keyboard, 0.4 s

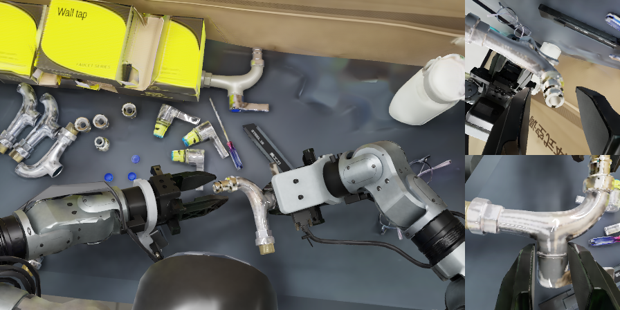R 57 858 71, -71 68 -19, -27 -2 96, 24. L -25 835 84, 87 43 24, -45 48 75, 35. Camera 943, 0 99 15, 100 0 0

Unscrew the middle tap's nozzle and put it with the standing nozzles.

R> x24 L> d10 f4 w2
